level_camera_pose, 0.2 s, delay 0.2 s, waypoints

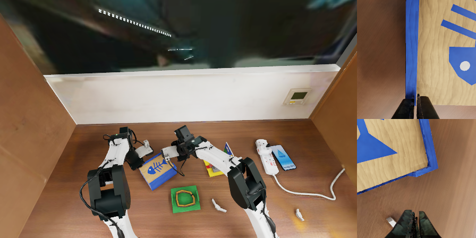R -49 786 507, -48 80 36, -29 -53 79, 0. L -221 790 435, 16 98 10, 59 -2 -81, 0. Camera 882, -2 72 69, 100 3 0
R488696377452580536471447579000 L445697359516598510559498419000

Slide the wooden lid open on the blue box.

R484706375451582531460448575000 L445699359516598511559499419000
